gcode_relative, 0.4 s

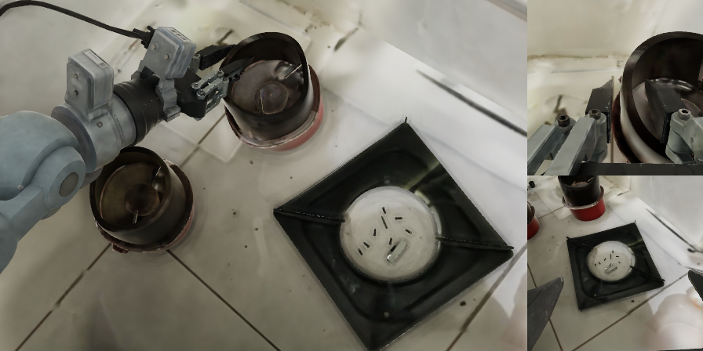R 246 -244 255, 65 41 -64, 54 -84 0, 101. L 528 79 106, 73 -43 -53, -47 -88 8, 27. Camera 182 -157 861, 25 21 -94, 22 -96 -16

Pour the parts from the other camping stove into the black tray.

T2 G91 G1 X0.0 Y-0.3 Z-0.2 A0.0 B0.0 C0.0 S34.0
